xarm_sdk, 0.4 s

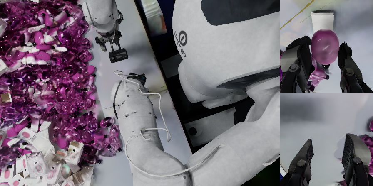R 284 -244 89, 0 1 -100, 100 -1 0, 46. L 285 48 61, 0 0 -100, -80 60 0, 36. Camera 305 202 952, -8 -23 -97, -95 32 0
right.set_servo_cartesian([284.4, -243.9, 88.7, -179.9, -0.4, 89.5])
right.set_gripper_position(324)
left.set_servo_cartesian([284.8, 48.1, 60.6, 180.0, 0.0, -126.8])
left.set_gripper_position(257)

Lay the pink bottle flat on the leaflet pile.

right.set_servo_cartesian([284.7, -244.0, 88.7, -179.9, -0.3, 89.5])
right.set_gripper_position(332)
left.set_servo_cartesian([282.5, 37.8, 60.7, 180.2, 0.2, -125.9])
left.set_gripper_position(179)
